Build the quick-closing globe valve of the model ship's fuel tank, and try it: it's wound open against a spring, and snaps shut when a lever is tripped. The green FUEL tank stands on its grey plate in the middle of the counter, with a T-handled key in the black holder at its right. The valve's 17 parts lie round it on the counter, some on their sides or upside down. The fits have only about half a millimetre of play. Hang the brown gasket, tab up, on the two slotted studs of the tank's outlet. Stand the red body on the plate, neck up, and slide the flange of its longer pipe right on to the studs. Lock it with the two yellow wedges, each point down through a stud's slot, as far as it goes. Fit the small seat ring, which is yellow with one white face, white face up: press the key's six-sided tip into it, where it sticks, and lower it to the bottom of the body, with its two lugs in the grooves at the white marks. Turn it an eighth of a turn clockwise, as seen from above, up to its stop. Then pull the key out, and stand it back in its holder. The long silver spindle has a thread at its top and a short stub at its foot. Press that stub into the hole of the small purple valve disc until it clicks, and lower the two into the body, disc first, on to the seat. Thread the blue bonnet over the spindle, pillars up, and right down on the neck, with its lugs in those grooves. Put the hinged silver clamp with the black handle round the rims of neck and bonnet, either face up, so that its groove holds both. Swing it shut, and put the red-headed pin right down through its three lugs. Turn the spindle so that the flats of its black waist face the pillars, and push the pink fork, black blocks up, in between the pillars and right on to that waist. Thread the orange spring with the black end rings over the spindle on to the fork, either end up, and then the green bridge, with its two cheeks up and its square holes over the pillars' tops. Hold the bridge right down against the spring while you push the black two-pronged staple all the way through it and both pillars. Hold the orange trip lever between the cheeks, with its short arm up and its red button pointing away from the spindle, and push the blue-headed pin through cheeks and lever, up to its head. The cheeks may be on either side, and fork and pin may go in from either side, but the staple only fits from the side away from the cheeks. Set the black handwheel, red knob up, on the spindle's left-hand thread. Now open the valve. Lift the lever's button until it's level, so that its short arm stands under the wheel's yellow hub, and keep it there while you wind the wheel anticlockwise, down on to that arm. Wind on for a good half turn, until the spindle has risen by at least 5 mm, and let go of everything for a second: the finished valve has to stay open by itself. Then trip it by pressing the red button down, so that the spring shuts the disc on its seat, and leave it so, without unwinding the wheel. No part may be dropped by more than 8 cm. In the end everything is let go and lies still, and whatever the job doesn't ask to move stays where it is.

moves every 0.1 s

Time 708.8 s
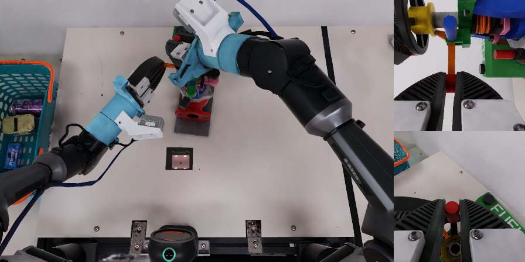C573 R483618329440559555566498575015 L475633326560500580498600501011

R498500495
R497500493
R496500491
R497500490
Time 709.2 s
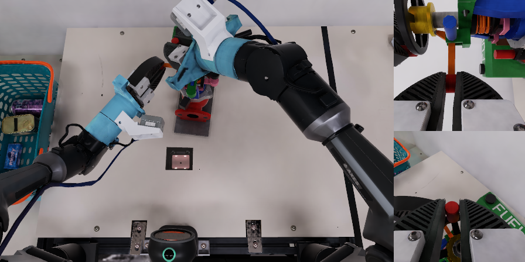C573 R482618327441558556567497574015 L475633326560500580498600501011

R498500490
R498500489
R499500492
R500500495
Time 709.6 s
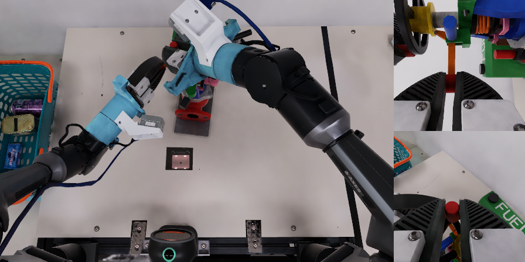C573 R482618325441558556567497574015 L475633326560500580498600501011

R500500496
R500500496
R500500496
R500500496
R500500497
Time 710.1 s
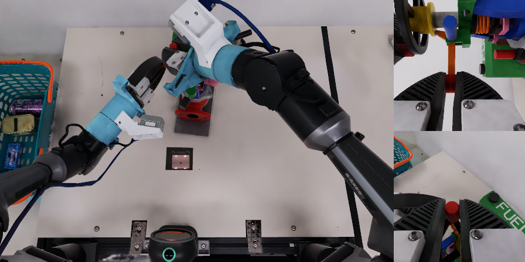C573 R482618324441558556567497574015 L475633326560500580498600501011

hold
hold
hold
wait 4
R501500501500500500518 L500500500500500500520
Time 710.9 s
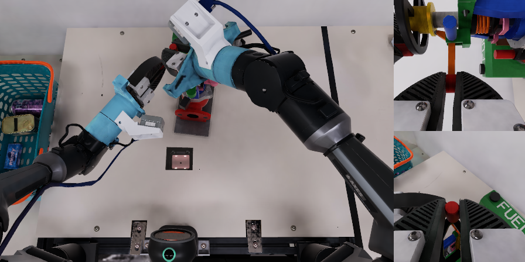C573 R482618324441558556567497574016 L475633326560500580498600501012

R500500501500500500518 L500500500500500500520
R501500501500500500514 L500500499500500500515
R503500503
R504500503
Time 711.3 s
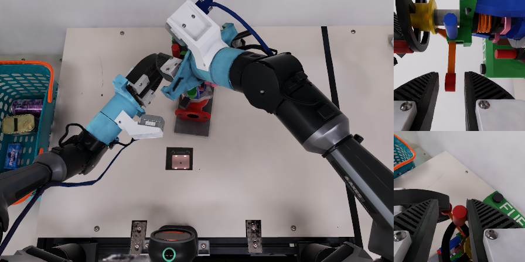C573 R480618323440558555566498575031 L475632326560500580498600501029

R503500503
R503500503
R503500502
R502500502
R502500501
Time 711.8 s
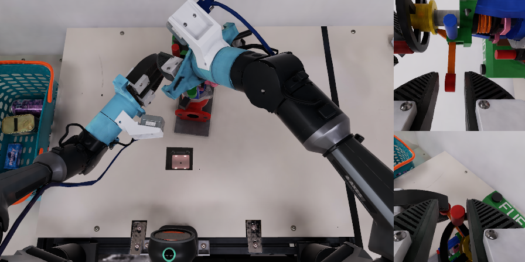C573 R481618324440558555567498574031 L475633326560500580498600501029

hold
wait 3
R504495496 L495501495
R509489493 L490501489
R512485490 L486500485499500501500
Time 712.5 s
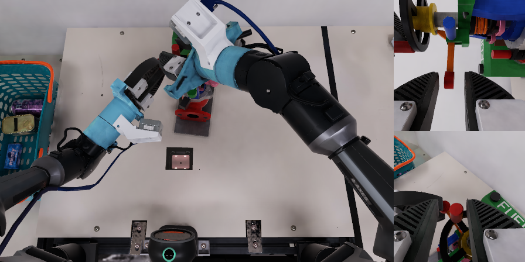C573 R483616322440558555567498574031 L474633324560501580498600500029

R513484488 L486498484
R518486486498502501500 L491492487496501503500
R523487485497504501500 L496488492492501505500
R532492484493507504500 L499487497490500507500
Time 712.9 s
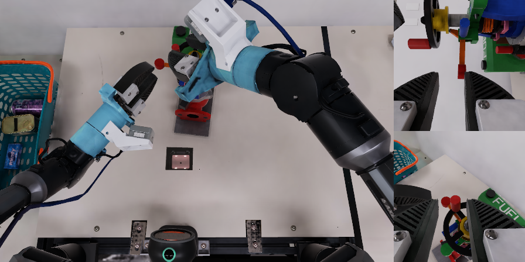C573 R488609318440557556569501573031 L471628319560504580496600498029

R537495482491510506500 L500488501490500508500
R532499485491509506500 L499491502492500506500
R531502482489510508500 L502491502491501506500
R533503480488512509500 L504489502491501507500
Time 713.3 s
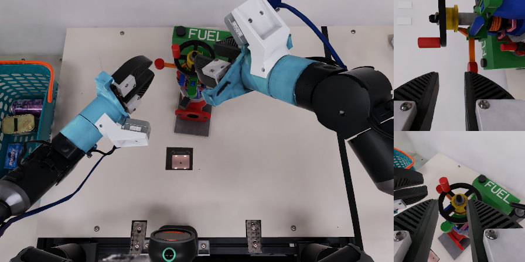C573 R499607314442557558575511565031 L470624319560513579491599490029

R525504483490509507500 L503491503492500506500
R525504481489510509500 L504493507494499505500
R527506478488512510500 L506494512496499504500
R521506483490509508500 L505496511497499503500
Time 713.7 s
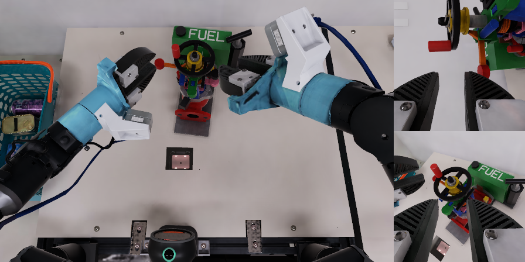C573 R510606307444558559582527551031 L473619321559520578487598485029

R521507481490510509500 L507499514498499502500
R524509479489511511500 L509504517498499502500
R527514475487514513500 L507505515498499503500
R527516475486515514500 L502504511
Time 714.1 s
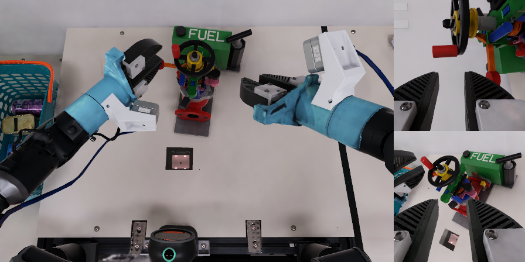C573 R518608300445558561584542535031 L476619324560521577486598484029

R526520477486515513500 L499504507
R525522480486515513500 L499505505
R524526483487516513500 L499505505
R523528486487516514500 L499505505
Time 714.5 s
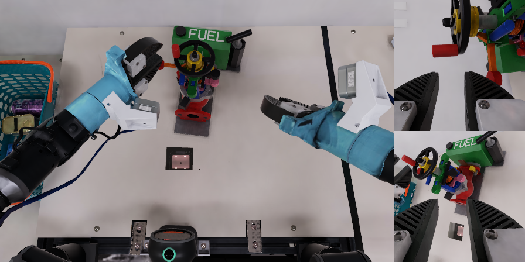C573 R527614294449559563581558512031 L476619325559522578485598484029

R523530489487516514500 L498504504
R522530492488516513500 L499503502
R514521494491511509500
R512519495493510508500
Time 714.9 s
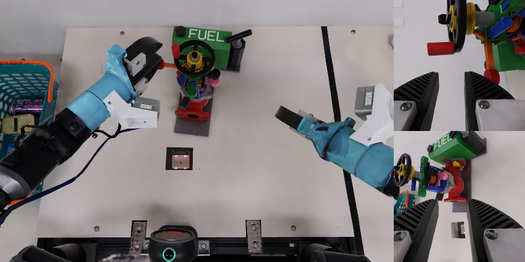C573 R534622291452559565573568492031 L475620326558523578484597483029

R512518495493509508500
R512519495493509509500
R508515496495506507500
R505512496496505506500
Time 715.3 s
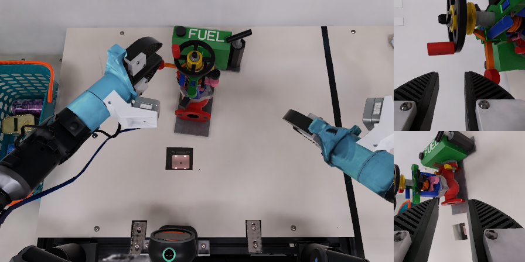C573 R539626290454559566566573480031 L475620326558523578484597483029

R504511496497504505500
R504511496497504504500
R504511496497504504500
R504510496497504504500
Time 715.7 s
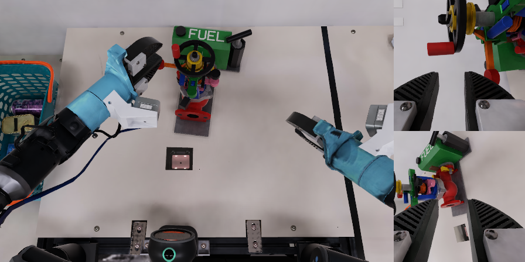C573 R541628290456559568561575475031 L475620326558523578484597483029

R504510496497504504500
R503509496497503504500
R500507497497502503500
R498505497498500502500
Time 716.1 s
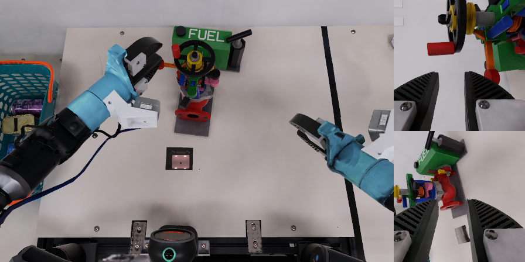C573 R542630289457559569557577471031 L475620326558523578484597483029

R498504498
R498505498
R498505498
R498504498
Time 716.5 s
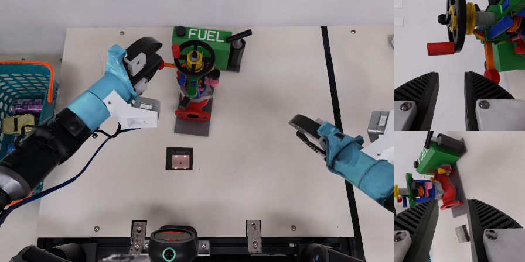C573 R542630289456559568557577470031 L475620326558523578484597483029

R499503499
hold
hold
hold
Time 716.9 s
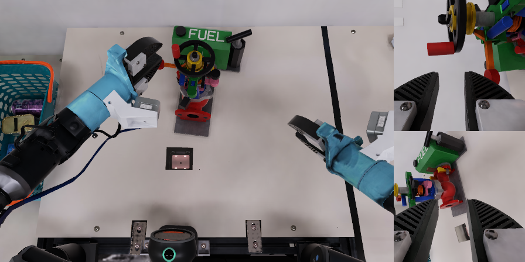C573 R542631289456559568557577471031 L475620326558523578484597483029

hold
L500504501
L499508502
L500511501
L500512500
L500513500
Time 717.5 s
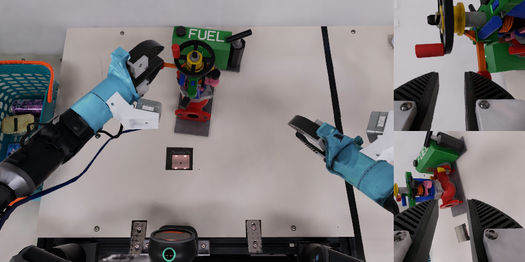C573 R542631289456559568557577471031 L476623326558524577483597482029

L500512500
L499508500
L500509499
L501511498
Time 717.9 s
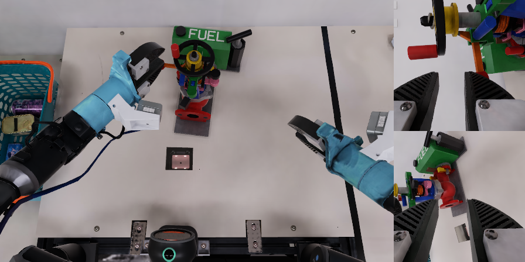C573 R542631289456559568557577471031 L476625326559523578484597483029

L501512498
L501513499
L501514499
L502515498
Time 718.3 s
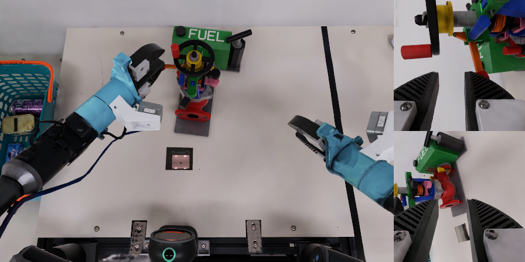C573 R542631289456559568557577471031 L476627327558522578484597484029

L502513498
L502510498
L502503498
L502501497
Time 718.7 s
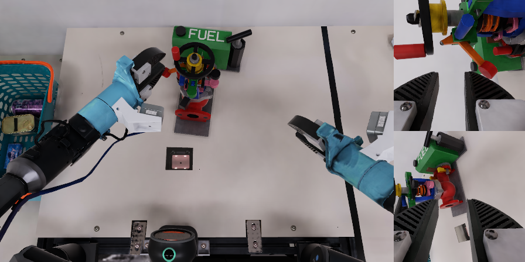C573 R542631289456559568557577471031 L476630327558524578483597482029

L502500497
L502500497
L502500498
hold
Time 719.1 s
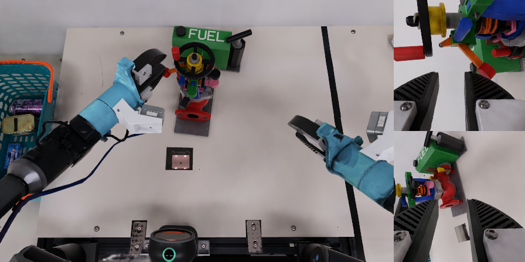C573 R542631289456559568557577471031 L476630326558524578484597482029

hold
hold
hold
hold
L494496494500500500521
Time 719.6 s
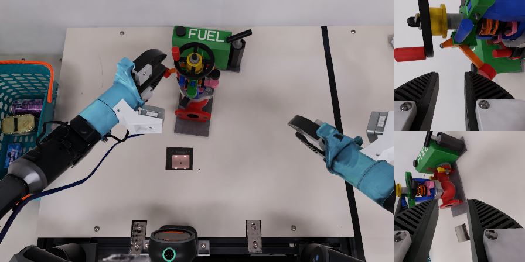C573 R542631289456559568557577471031 L476630326558524578484597482033

L489492487500500500521
L479489482500500500512
L472489479
L468493481
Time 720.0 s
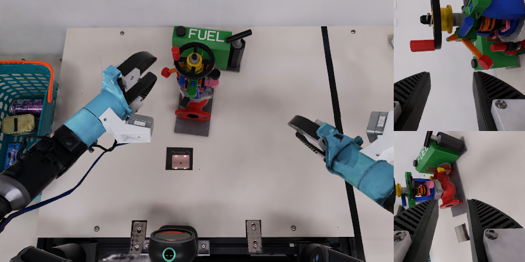C573 R542631289456559568557577471031 L470627320559523578484597483049

L471495483
L476495486
L485495490
L488496492
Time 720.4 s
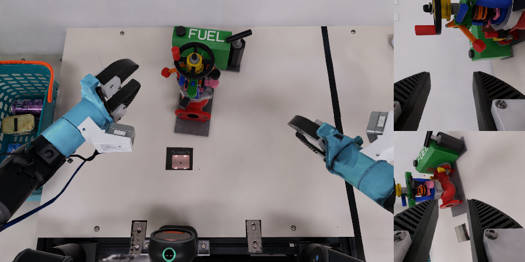C573 R542631289456559568557577471031 L463626316559524578484597482049

L488496493
L488496493
L489496494
L490497494
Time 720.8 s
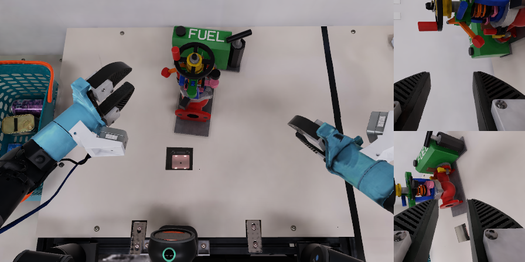C573 R542631289456559568557577471031 L460625314559523577485597483049

L490497494
L490497495499500501500
L491497495
L494497497
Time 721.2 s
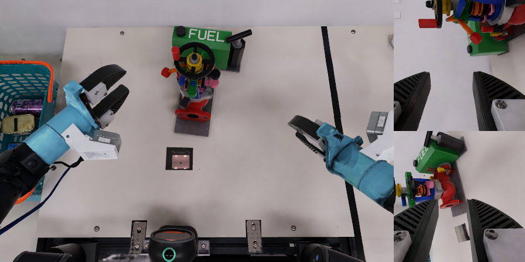C573 R542631289456559568557577471031 L458625312559524577484597482049

L496497499
L497497500
L497497500
L497497500
L497497500
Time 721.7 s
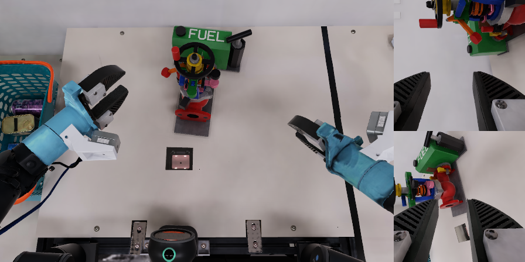C573 R542631289456559568557577471031 L457625312559524577484597482049

L497498500
L498498500
hold
hold
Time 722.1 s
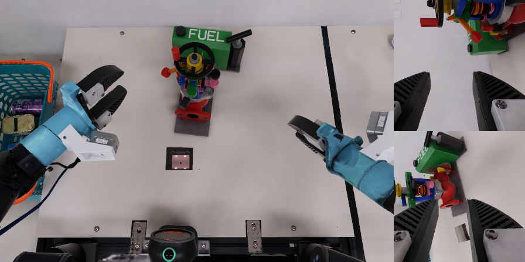C573 R542631289456559568557577471031 L457625312559524577484597482049

hold
hold
hold
hold
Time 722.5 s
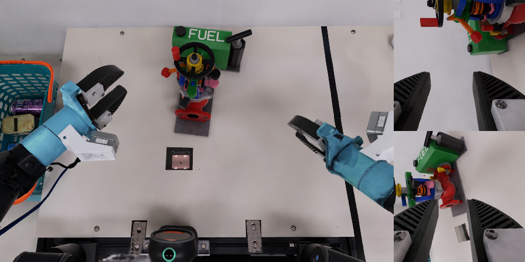C573 R542631289456559568557577471031 L457625312559524577484597482049

hold
hold
hold
hold
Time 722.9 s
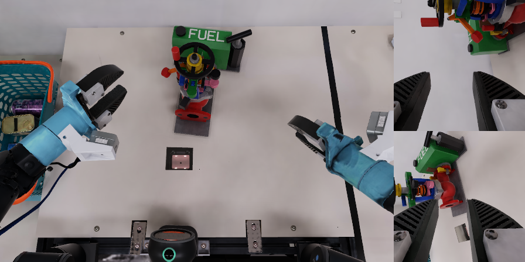C573 R542631289456559568557577471031 L457624312559524577484597482049

hold
hold
hold
hold
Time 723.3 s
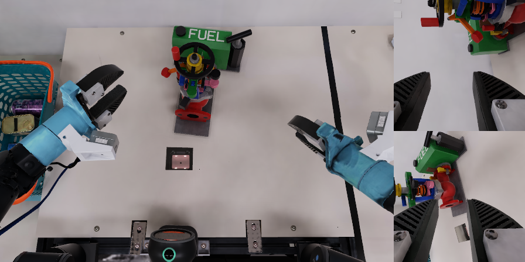C573 R542631289456559568557577471031 L457624312559524577484597482049

done
